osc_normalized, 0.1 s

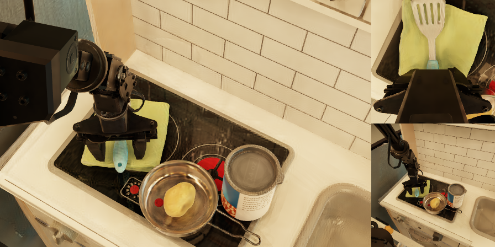R 265 88 29, 0 0 -100, 58 -82 0, 38. Camera 21 -169 651, 44 28 -85, 54 -84 0

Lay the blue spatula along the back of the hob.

[0.000, 0.001, 0.006, 0.000, 0.000, 0.000, 1.00]
